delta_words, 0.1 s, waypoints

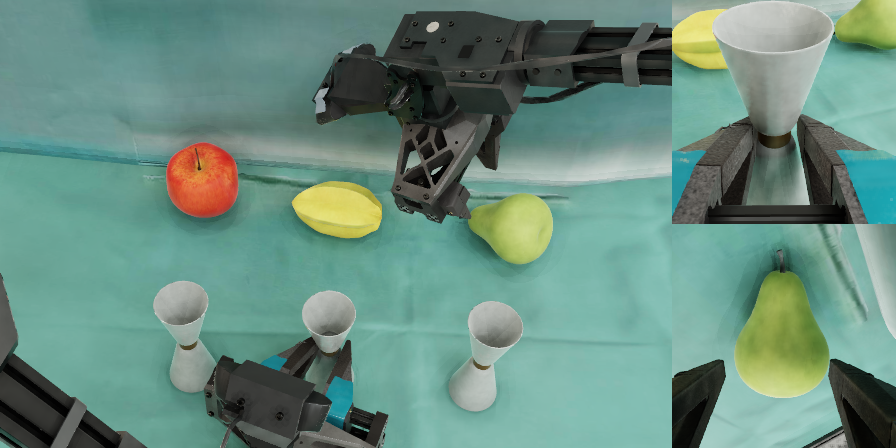R 134 620 554, 34 93 14, 48 -30 83, 56. L -5 654 390, 37 10 92, 93 1 -37, 20. Camera 715, 0 78 63, 100 0 0

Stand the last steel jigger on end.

R right 14 down 53 away 14 tipaway 0 open 1 L left 1 down 1 away 1 tipaway 0 close 20
